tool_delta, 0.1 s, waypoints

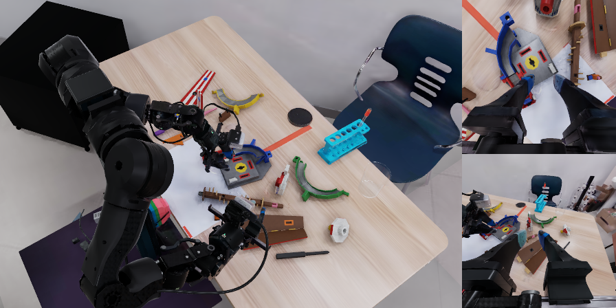R 73 889 468, 59 26 77, 79 -1 -61, 21. L 4 1017 676, 49 86 -10, -20 0 -98, 34. Camera 1094, 1 82 57, 100 -1 0

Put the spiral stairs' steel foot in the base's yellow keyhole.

R500500500500499501501 L497541497499500498501
